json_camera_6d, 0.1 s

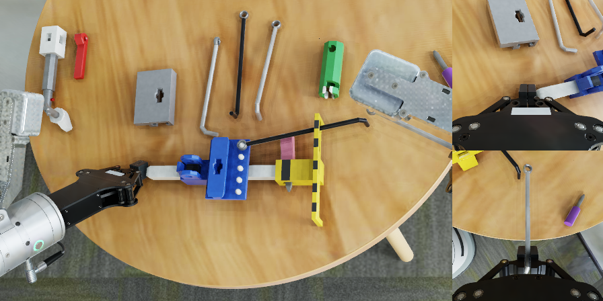R 232 2 640, 4 -3 100, 48 -87 -4, 5. L -105 24 794, 62 -34 71, 78 15 -61, 0. Camera 715, -29 -29 -91
{"right": {"position": [0.232, 0.002, 0.640], "rotation": [-0.874, -0.485, 0.015, 0.484, -0.874, -0.044], "gripper": 0.005}, "left": {"position": [-0.105, 0.024, 0.794], "rotation": [-0.101, -0.930, -0.354, 0.779, 0.147, -0.609], "gripper": 0.000}}

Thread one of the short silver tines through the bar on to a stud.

{"right": {"position": [0.237, 0.007, 0.643], "rotation": [-0.933, -0.359, -0.032, 0.359, -0.933, -0.002], "gripper": 0.000}, "left": {"position": [-0.105, 0.024, 0.794], "rotation": [-0.101, -0.930, -0.354, 0.779, 0.148, -0.610], "gripper": 0.000}}
